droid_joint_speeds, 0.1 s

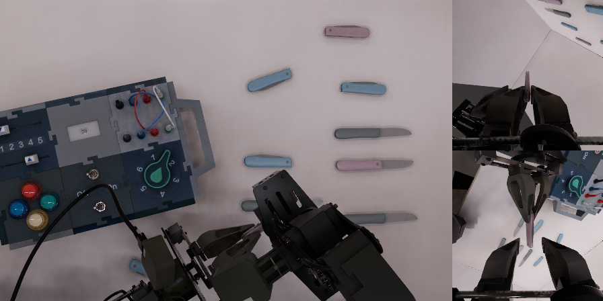R joints 32 -13 29 -2 70 -87, 252 -141 241, 7 5 -100, 86 50 9, 40. L joints -60 22 53 0 -76 -34, 235 -109 197, 50 -86 0, 71 41 -57, 9. Camera 301 -4 844, 8 -11 -99, -4 -99 11

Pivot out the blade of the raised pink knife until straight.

[0.00, 0.00, -0.02, 0.02, 0.03, -0.02, 0.47, 0.01, 0.03, 0.01, 0.01, -0.04, 0.58, 1.00]
